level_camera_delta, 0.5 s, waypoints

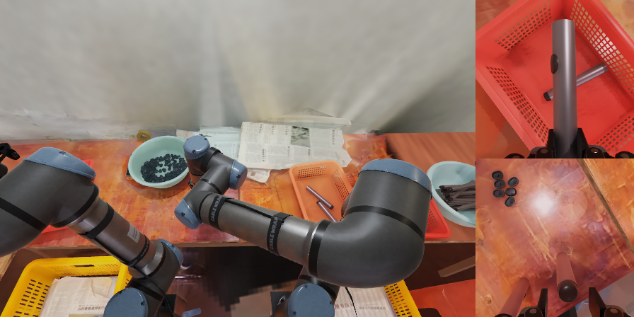R -118 806 457, 0 100 0, 86 0 -52, 43. L -813 769 492, 8 98 17, 91 0 -42, 22. Camera 964, 0 77 64, 100 0 0

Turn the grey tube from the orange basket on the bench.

R500485500500500500499 L500486500500490500478
